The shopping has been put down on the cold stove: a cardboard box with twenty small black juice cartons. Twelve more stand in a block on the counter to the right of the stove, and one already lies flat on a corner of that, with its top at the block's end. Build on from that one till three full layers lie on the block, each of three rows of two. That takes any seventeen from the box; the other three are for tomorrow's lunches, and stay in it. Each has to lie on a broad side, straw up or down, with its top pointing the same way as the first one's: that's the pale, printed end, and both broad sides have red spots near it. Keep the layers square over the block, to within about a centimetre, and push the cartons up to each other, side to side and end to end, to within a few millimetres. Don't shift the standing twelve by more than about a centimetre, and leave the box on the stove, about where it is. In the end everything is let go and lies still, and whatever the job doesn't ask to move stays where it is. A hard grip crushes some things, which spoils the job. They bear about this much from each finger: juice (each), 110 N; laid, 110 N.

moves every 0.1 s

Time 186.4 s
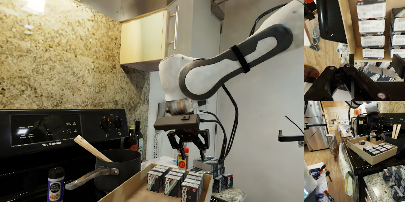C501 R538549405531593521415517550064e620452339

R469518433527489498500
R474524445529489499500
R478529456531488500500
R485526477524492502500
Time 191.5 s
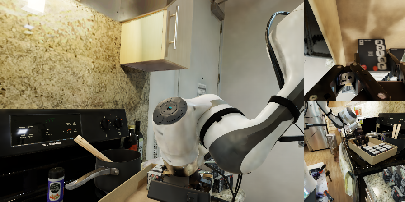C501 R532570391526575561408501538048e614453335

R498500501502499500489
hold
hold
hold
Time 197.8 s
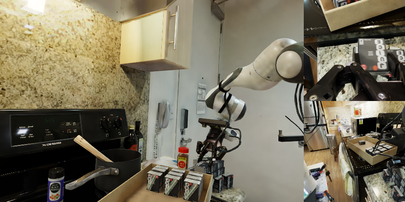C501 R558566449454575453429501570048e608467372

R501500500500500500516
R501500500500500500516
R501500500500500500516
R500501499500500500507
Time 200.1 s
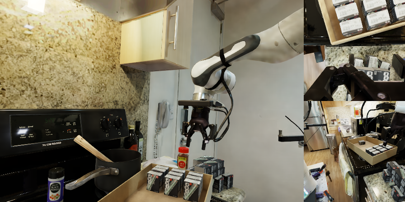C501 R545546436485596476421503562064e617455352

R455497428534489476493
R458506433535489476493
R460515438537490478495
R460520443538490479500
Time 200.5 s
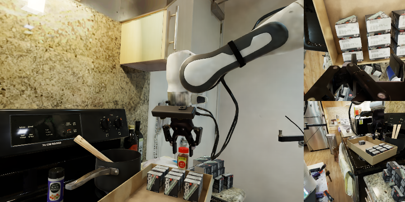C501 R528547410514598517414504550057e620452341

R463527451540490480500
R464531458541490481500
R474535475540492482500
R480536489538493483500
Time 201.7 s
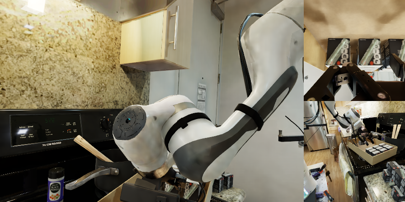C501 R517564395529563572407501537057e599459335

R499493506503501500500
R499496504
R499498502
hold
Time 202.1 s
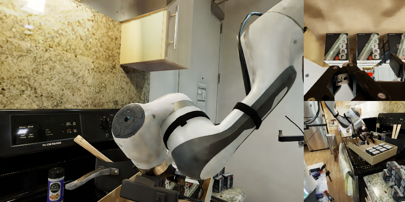C501 R517562397530561573407500538057e599459335

hold
hold
hold
hold
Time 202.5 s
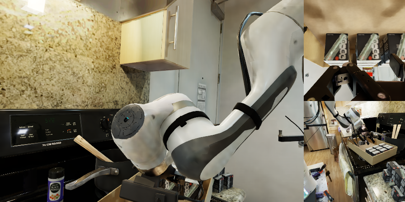C501 R516563396530561573407500538057e598459334

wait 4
R501506501
R502512503
R503517506
R504521508
R504520510
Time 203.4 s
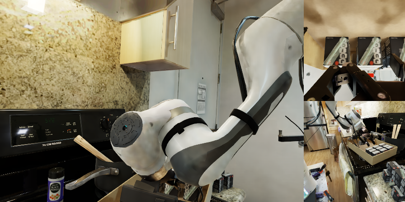C501 R517566398531560574408501539057e596460335

R505519511
R505515510
R505511510
R504508506
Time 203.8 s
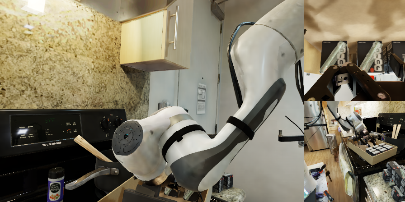C501 R518569401532559574408501539057e595461335

R503506503
R503505501
R502505500
R502505500
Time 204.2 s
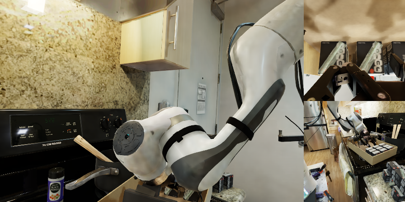C501 R518570402531560574408501538057e595461336

R503504500
R503502499
R503499499
R502497498
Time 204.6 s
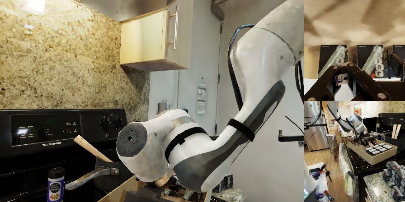C501 R519571402530561573407500538057e595461336

R501496498
R500497498
R500499499
hold
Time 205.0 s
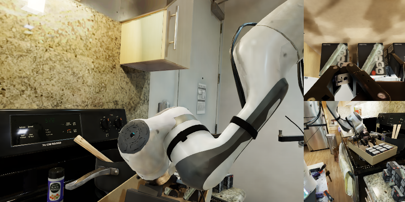C501 R519570401529561573407500537057e596460336

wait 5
R500501502
R500502504
R502503507
R503504509
R504505511
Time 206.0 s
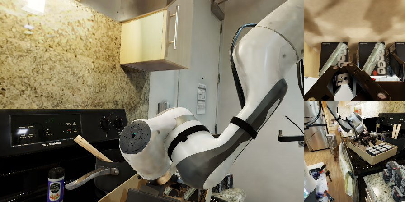C501 R519571403530561573407500538057e596460337

R505505513
R503504510
R502503507
R500502503
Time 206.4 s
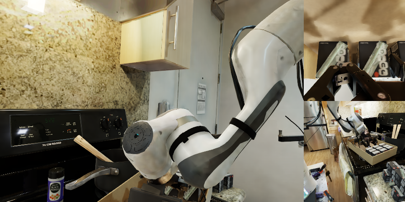C501 R520571406530561573407500538057e596460337

R500502501
R500501500
R499501499
R499501499500500499480
R499501499500500499480
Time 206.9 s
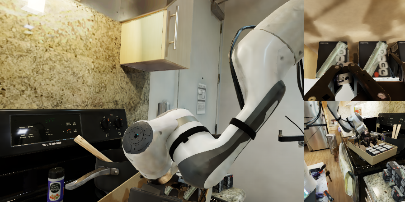C501 R520571406530561573407500538054e596460337

R499501499500500499483
R500501499500500499489
R500501499500500499489
R500501499500500499489
hold
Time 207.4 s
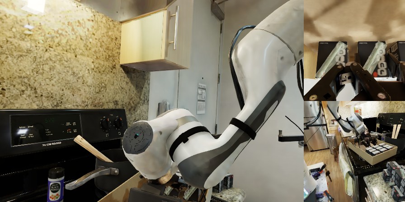C501 R520571406530561574407500537048e596460337

hold
hold
hold
R493491494500500501490
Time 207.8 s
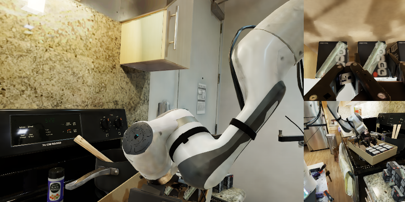C501 R520571406530561574407500537048e596460337

R486480488500500503490
R485468485499501503490
R487456485498502503490
R494439489493505503490
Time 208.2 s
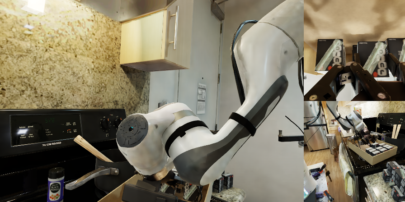C501 R516566401528562573407498537048e598459336

R499426493489507504490
R508420515477514507490
R516420536467519511490
R524442563458523515490
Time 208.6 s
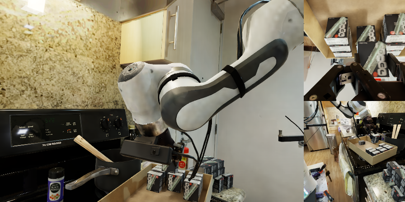C501 R518547404533579552413504550048e605456338

R529464581454524519490
R526485577459521519490
R519497567466517517490
R509504550473513514490
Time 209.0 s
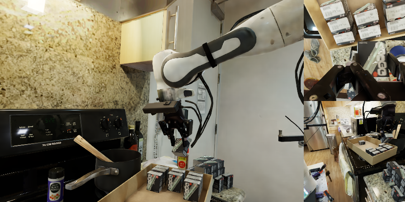C501 R529542427523597507425513564048e607457348

R502507538476510512490
R500506533478509512490
R502504534479509512490
R506503536479509513490
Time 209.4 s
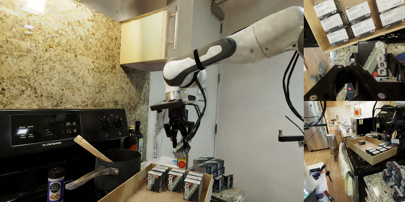C501 R531546436511598483429520568048e602462358

R508503538478509514490
R510504539478509515490
R511506540477509516490
R511508539478508516490
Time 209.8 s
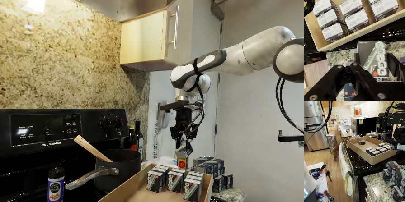C501 R535550445495592460432526569048e600470371

R511509537479507516490
R511510533481506515490
R510510529482505514490
R508508523486503511490
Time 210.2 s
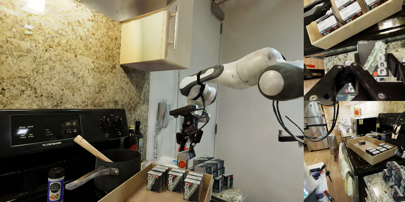C501 R540556454480581444433530568048e601480384

R507505518489502509490
R502498513494501506490
R499492508496501504490
R497488505498501502490
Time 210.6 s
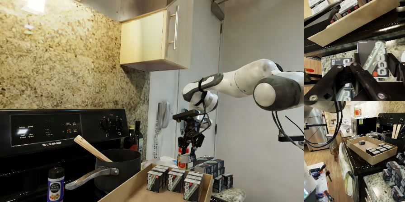C501 R542560457476576440432531566048e602486390

R498486503
R499487503
R500488503498502501490
R501490503498502501490
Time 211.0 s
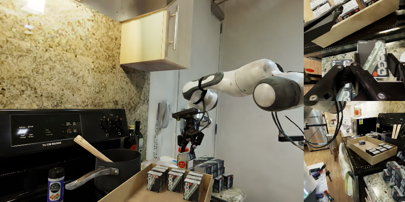C501 R541557457476576439431531566048e603487391

R501494503
R500498502
hold
R498502499
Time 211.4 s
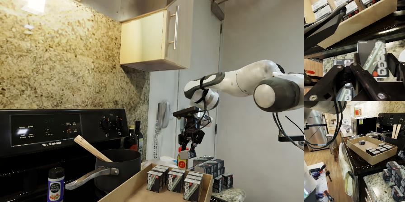C501 R541556458474575439432531567048e604488392

R498501498
hold
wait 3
R503507499
R505514498
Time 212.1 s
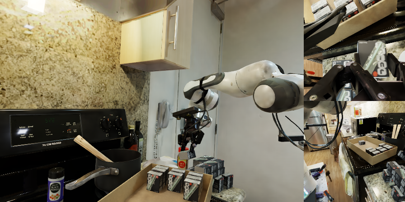C501 R541557457474574438432532566048e603488392

R508521498
R510526498
R513526500
R515523501
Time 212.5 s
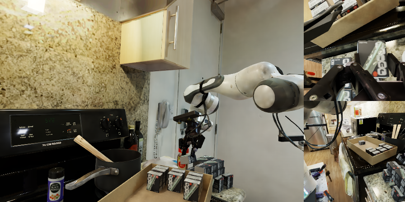C501 R542562457474574437433533567048e603488392

R517517503
R518512505
R516509506
R514507506503498500490
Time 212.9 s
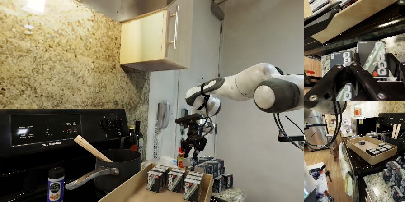C501 R545564458474573438433533567048e604488392

R511507504503498500490
R509507503502498500490
R508507502502498500490
R508507502502498500490
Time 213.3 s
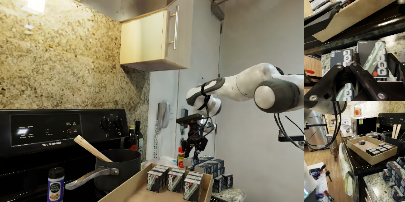C501 R546564458473574438433533567048e604488393

R508506502502498500490
R507506502
R505504501
R503502500
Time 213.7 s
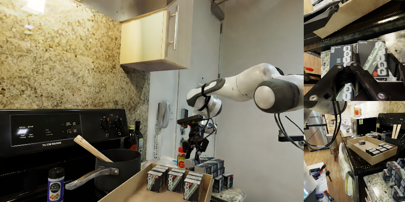C501 R547565459474574438432532566048e604488393

R502501500
hold
hold
hold
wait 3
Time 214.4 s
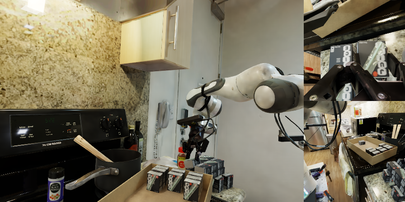C501 R547566459474574438432531566048e604488393

hold
hold
hold
hold
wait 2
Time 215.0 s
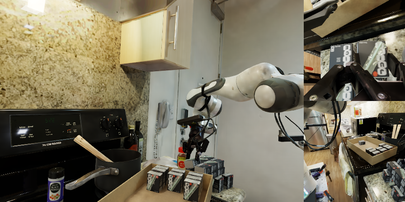C501 R548566459474575439432531566048e604488392

R501499500500500500516
R501499500500500500516
R500499500500500500516
R496498498500500501507
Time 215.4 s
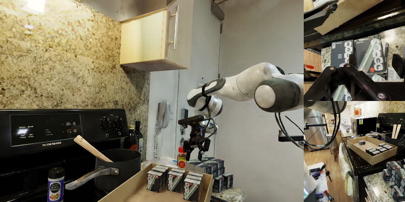C501 R549566460475575439433532567064e605488392

R494499497
R494500497
R494500497
R494500498
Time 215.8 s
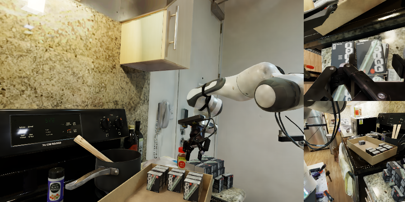C501 R549566459475575439432532566064e605487392

R495500499
R497500500
R498499501
R498499496
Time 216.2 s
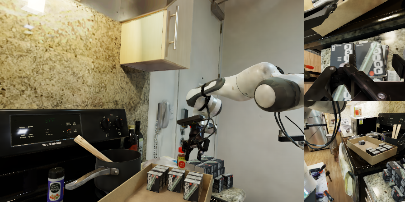C501 R548566459475575439432531566064e604487392

R497498491
R499499489
R502498488
R505499490
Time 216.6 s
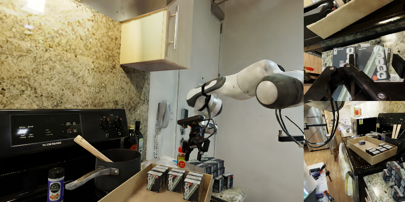C501 R548566456475575439432531566064e604485390

R507499491
R506499494
R505500496
R503500498
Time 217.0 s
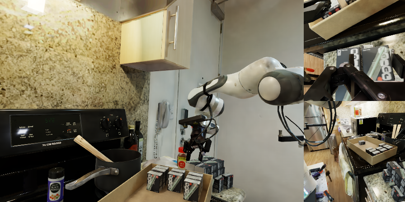C501 R549565455474575439432531567064e605483389

R503500498
R503500498
R503500498
R503500499
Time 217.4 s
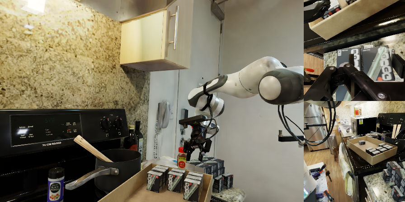C501 R549565455474575439432531567064e605482388

R503500499
R503501500
R503501500
R503501500
R503501500
R503501500
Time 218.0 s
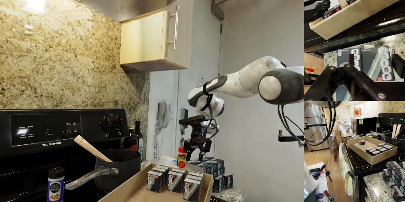C501 R549565455474575439432531567064e605482388

R503501500
R498499505
R494497510
R491489512
R489481514
R486470512503499498500
R483461510507499496500
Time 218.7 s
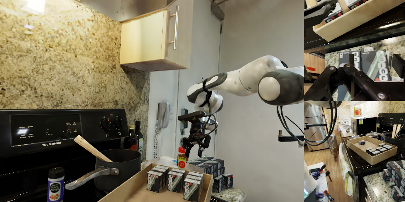C501 R547560456475576440431530566064e605482388

R476460497513497492500
R469460482519495488500
R456463463527491484500
R447468448532489482500
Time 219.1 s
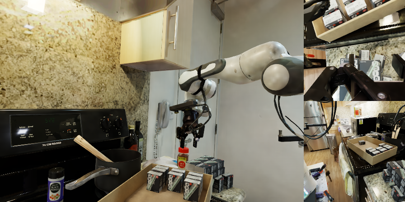C501 R540549452490589455429526565064e602475378

R443477435535487481500
R443485429536486482500
R447496428536485483500
R448505429535484485500
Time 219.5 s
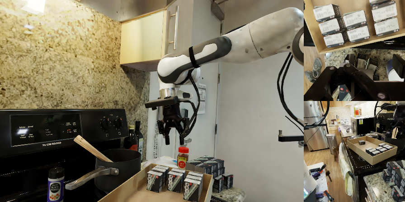C501 R523544431516598491422518560064e599463356

R451513434534484487500
R452518440534485489500
R457523449533485491500
R459526456533486492500
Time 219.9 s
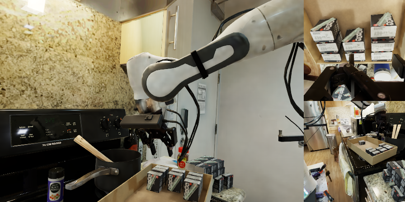C501 R512548414529592526415512551064e599460344

R466531468532486494500
R470535478532487495500
R477532491525490497500
R483528499518493499500
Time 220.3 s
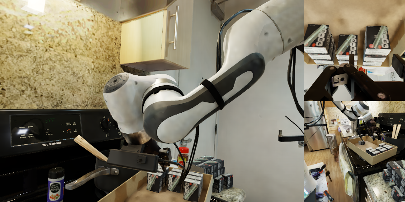C501 R506557404530573561408505539064e594461337

R485518504510497502500
R487508505505499504500
R486502503502500505500
R486501501501500505500
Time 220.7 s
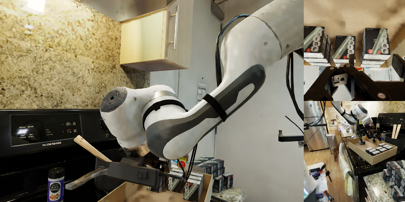C501 R506560405530569566407504538064e592462337

R486501500500500504500
R487501499500500504500
R488501499500500504500
R490501500
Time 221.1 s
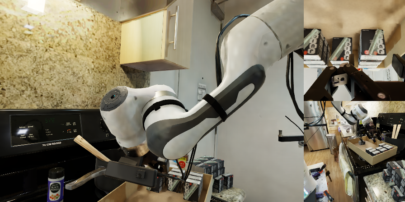C501 R504560405527570566407501537064e592462337

R493501500
R496501500
R497502500
R498502500
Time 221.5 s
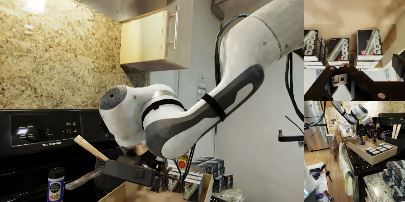C501 R503560405526570566407499537064e592463337

hold
hold
hold
hold
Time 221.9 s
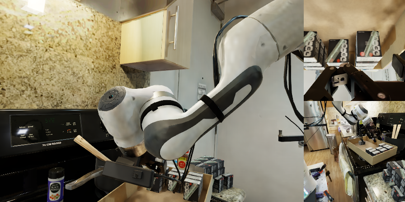C501 R502561405526570566407500537064e591463337

hold
R502499500
R502499500
R502499500
R502499499
R502505500
R502511501
R503517503
R503521505
R503521506
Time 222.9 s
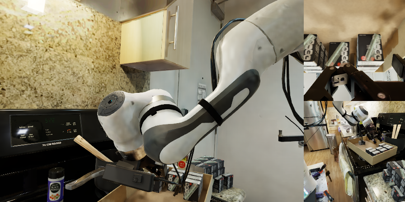C501 R503564406528570566408501538064e590464338

R503519508
R503514507
R503510507
R502506505
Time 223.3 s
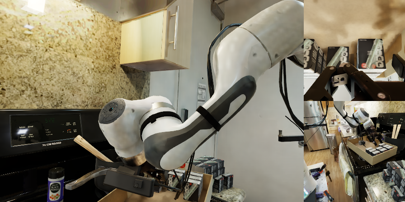C501 R504567408528570566408501538064e589465338

R502504503
R501504501
R501504501
R501504501
R501504501
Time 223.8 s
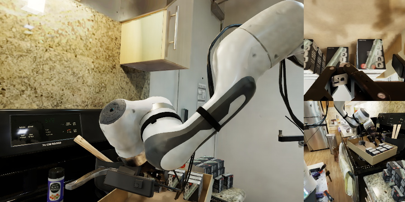C501 R503568408527570566407501538064e589465339

R502503501
R502501501
hold
R501498500
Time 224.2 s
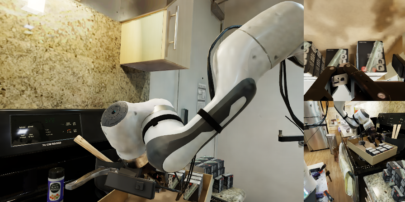C501 R504569409527570566407500538064e589465339

R501498499
R501498498
R501498498
R502498501
R502499505
R504500508
